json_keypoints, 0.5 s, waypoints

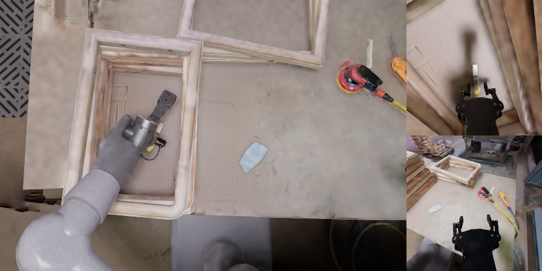R 359 -440 303, 76 29 -58, 36 -93 0, 71. L 465 282 38, 8 -5 -100, -44 -90 1, 41. Camera 340 198 1164, 12 -7 -99, -2 -100 7
{"right": {"points": [267.7, -474.5, 373.4, 342.8, -397.9, 303.1, 375.0, -482.5, 303.5]}, "left": {"points": [455.4, 287.9, 157.1, 451.9, 254.8, 37.9, 478.6, 309.3, 37.4]}}

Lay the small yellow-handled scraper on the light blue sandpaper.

{"left": {"points": [450.1, 291.3, 140.3, 446.6, 258.6, 21.1, 472.8, 312.4, 20.6]}}
